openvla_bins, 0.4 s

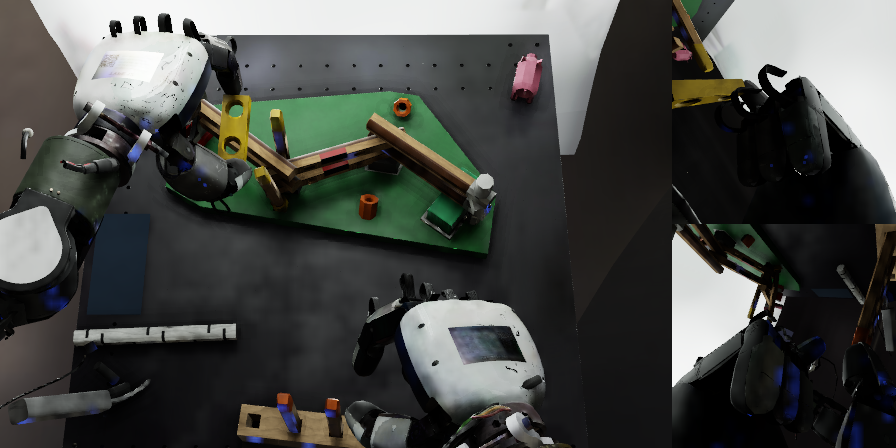R 20 125 681, -91 7 41, -8 93 -35, 18, tips 41 93 65, 42 48 70, 23 74 2, 36 73 -13, 47 71 -29. L -91 -84 760, 76 6 64, -10 -97 22, 57, tips 34 -113 79, 31 -30 82, 25 -73 17, 41 -70 5, 56 -67 -8. Camera 854, -3 -37 -93

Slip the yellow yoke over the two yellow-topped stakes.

127 133 129 126 127 134 67 128 128 128 128 128 128 128 128 128 128 128 128 128 128 128 135 132 127 132 131 136 110 128 128 128 128 128 128 128 128 128 128 128 128 128 128 128
